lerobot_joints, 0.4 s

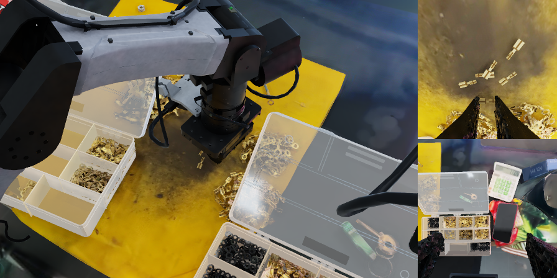R joints -14 78 99 -83 -7 -13, 281 -276 306, 47 1 -88, 1 -100 0, 94. L joints -25 130 104 -66 0 -107, 388 50 24, -4 2 -100, 99 -16 -4, 20. Camera 18 -161 739, 45 28 -85, 52 -86 -1
{"right_j1.pos": -13.8, "right_j2.pos": 77.7, "right_j3.pos": 98.8, "right_j4.pos": -83.3, "right_j5.pos": -6.7, "right_j6.pos": -13.1, "right_grip.pos": 100, "left_j1.pos": -25.4, "left_j2.pos": 130.4, "left_j3.pos": 104.4, "left_j4.pos": -66.2, "left_j5.pos": -0.1, "left_j6.pos": -106.6, "left_grip.pos": 21}

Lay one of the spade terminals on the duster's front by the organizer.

{"right_j1.pos": -13.8, "right_j2.pos": 77.7, "right_j3.pos": 98.8, "right_j4.pos": -83.3, "right_j5.pos": -6.7, "right_j6.pos": -13.1, "right_grip.pos": 100, "left_j1.pos": -25.4, "left_j2.pos": 128.0, "left_j3.pos": 104.4, "left_j4.pos": -66.5, "left_j5.pos": 0.1, "left_j6.pos": -106.7, "left_grip.pos": 16}
